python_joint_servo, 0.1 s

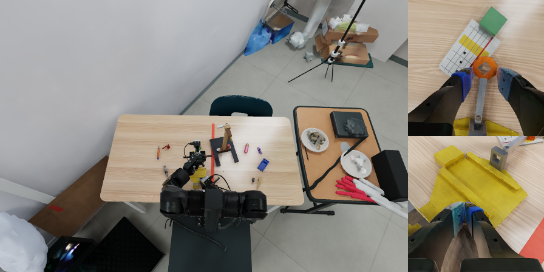R joints 3 7 -58 51 14 -6 21, 223 69 14, 65 64 -41, 70 -71 0, 0. L joints -31 -12 49 57 -44 36 38, 373 92 30, 49 5 -87, 10 -100 0, 26. Camera -160 24 1328, 46 2 -89, 4 -100 0
right.servo_j([0.051, 0.129, -1.021, 0.896, 0.238, -0.112, 0.368])
right.gripper.move(0.000)
left.servo_j([-0.537, -0.202, 0.850, 0.988, -0.763, 0.628, 0.664])
left.gripper.move(0.026)

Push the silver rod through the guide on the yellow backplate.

right.servo_j([0.049, 0.139, -1.022, 0.908, 0.241, -0.109, 0.340])
left.servo_j([-0.526, -0.207, 0.855, 1.006, -0.758, 0.637, 0.668])
left.gripper.move(0.000)
